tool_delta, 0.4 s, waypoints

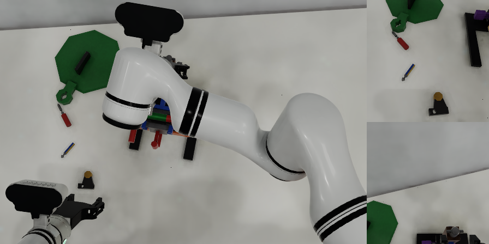R -29 799 357, 11 87 49, 98 -1 -20, 33. L -210 975 121, 11 91 41, 99 -6 -13, 54. Camera 1038, 0 96 29, 100 0 0

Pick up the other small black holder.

R500500500500500500501 L496488502511490491501
